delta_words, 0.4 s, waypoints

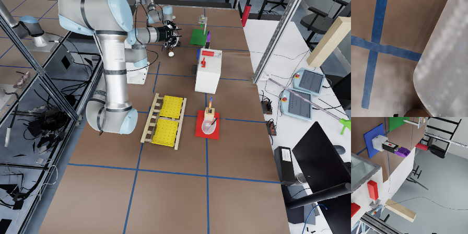R 30 590 1021, 81 23 54, -5 -89 46, 33. L -39 992 1450, 5 95 -32, 98 0 18, 52. Camera 1014, 1 82 57, 100 -1 0

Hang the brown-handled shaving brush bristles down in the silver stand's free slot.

R right 0 open 1 L left 1 near 1 tipaway 0 close 40
